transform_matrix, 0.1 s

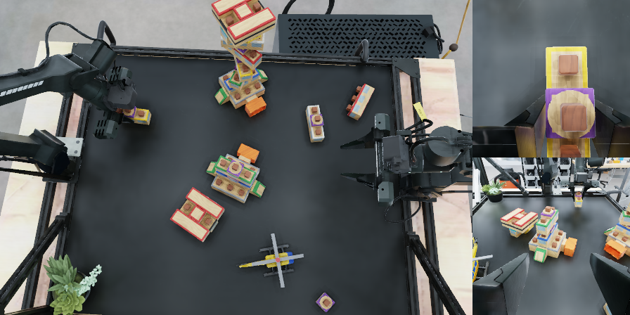R 3 -235 200, 1 94 -33, 100 -2 -1, 57. L 151 293 39, -4 -42 -91, -100 9 1, 31. Camera -223 -13 959, 28 2 -96, 5 -100 0
right matrix: 0.017 1.000 0.013 0.003 0.333 -0.018 0.943 -0.235 0.943 -0.012 -0.333 0.200; gripper: 0.057
left matrix: -0.078 -0.996 -0.045 0.151 -0.905 0.089 -0.416 0.293 0.418 0.008 -0.908 0.039; gripper: 0.031

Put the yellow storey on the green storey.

right matrix: 0.018 1.000 0.014 0.003 0.333 -0.019 0.943 -0.235 0.943 -0.012 -0.333 0.200; gripper: 0.058
left matrix: -0.079 -0.996 -0.043 0.151 -0.905 0.089 -0.417 0.293 0.419 0.006 -0.908 0.049; gripper: 0.000
